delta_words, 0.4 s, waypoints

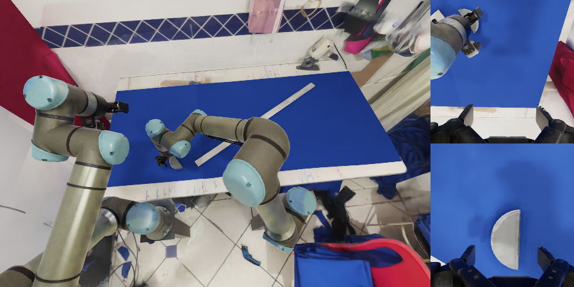R -247 965 406, 4 100 -5, 79 0 61, 87. L -397 585 453, -4 87 50, -100 1 -9, 87. Camera 1021, -2 88 47, 100 2 0

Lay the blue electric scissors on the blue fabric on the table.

R right 52 up 13 near 113 tipaway 1 cw 8 open 1
